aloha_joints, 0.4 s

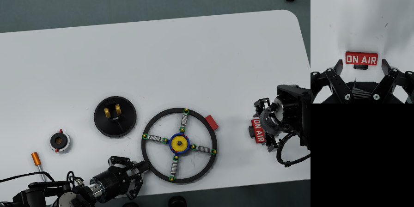R joints 88 -29 -54 75 53 -7 -31, 336 -331 27, 0 0 -100, -100 -8 0, 85. L joints -50 27 27 -94 -61 -17 -15, 271 38 21, 34 -75 -57, 91 41 0, 21. Camera 159 14 1044, 28 -4 -96, -13 -99 0
[-0.881, 0.476, 0.471, -1.639, -1.057, -0.304, -0.258, 0.24, 1.538, -0.507, -0.948, 1.310, 0.929, -0.118, -0.535, 0.97]

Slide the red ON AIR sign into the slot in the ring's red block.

[-0.881, 0.476, 0.471, -1.639, -1.057, -0.304, -0.258, 0.00, 1.536, -0.495, -0.976, 1.288, 1.010, -0.117, -0.534, 1.00]
